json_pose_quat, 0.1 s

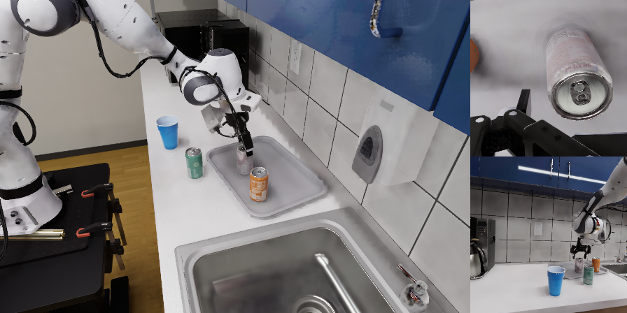R 685 -15 104, 23 -1 -97, 2 100 0, 87. Camera 392 -842 676, 24 79 -57, 95 -30 -1
{"arm": {"position": [0.685, -0.015, 0.104], "rotation": [0.115, 0.010, 0.993, -0.002], "gripper": 0.087}}

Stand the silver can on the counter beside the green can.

{"arm": {"position": [0.688, -0.016, 0.087], "rotation": [0.128, 0.010, 0.992, -0.002]}}
